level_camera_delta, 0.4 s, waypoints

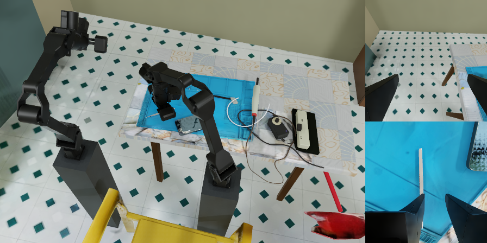R -91 1112 819, 2 100 -2, 37 -3 -93, 28. L -367 866 984, 16 64 75, 98 1 -21, 86. Camera 1148, 0 82 57, 100 0 0

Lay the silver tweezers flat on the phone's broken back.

R487508512499501501501
